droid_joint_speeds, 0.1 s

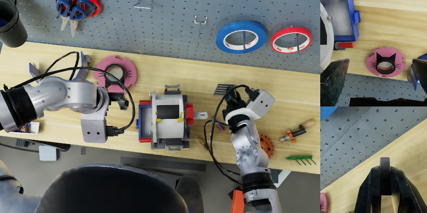R joints -20 -28 15 19 72 7 -9, 346 -176 84, 87 13 -47, -21 -77 -60, 10. L joints -66 65 -73 -10 34 -26 -59, 249 126 148, 16 -9 -98, -9 99 -11, 79. Camera 105 -19 811, 23 3 -97, 14 -99 0

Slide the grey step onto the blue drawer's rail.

[0.22, -0.83, 0.04, -0.34, -0.06, 0.25, 1.49, 1.00, -0.43, -0.47, 0.22, 0.70, -0.65, -0.43, 0.06, 0.02]
